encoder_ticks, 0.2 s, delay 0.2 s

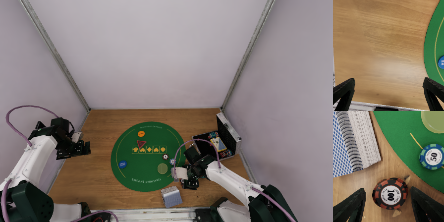R joints 29 71 35 -45 -18 -59, 155 -161 46, -2 35 -94, 100 -1 -2, 57. L joints 17 83 73 -70 1 7, 267 384 159, 16 3 -99, 17 -99 0, 88. Camera -64 -50 817, 69 -3 -72, -3 -100 1
2375,2855,2449,1536,1843,1374,57,2244,2989,2874,1246,2058,2129,88

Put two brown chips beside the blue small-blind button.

2372,2860,2446,1552,1843,1372,53,2244,2989,2874,1246,2058,2129,88
